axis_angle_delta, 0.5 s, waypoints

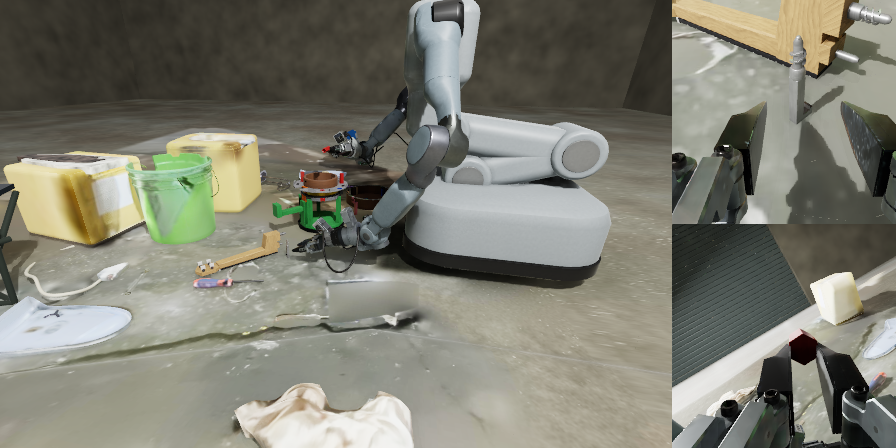R 356 -23 337, 33 92 20, 87 -22 -45, 16. L 406 258 46, 93 -9 -37, -9 -100 0, 43. Camera 43 1275 603, 20 -89 -40, -98 -22 0

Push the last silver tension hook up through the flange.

right position: 0.0 0.0 0.0; rotation: -0.30 0.06 -0.95 0.1; gripper: 0.0
left position: 0.3 3.4 -0.3; rotation: 0.04 0.08 -1.00 37.2; gripper: 5.7
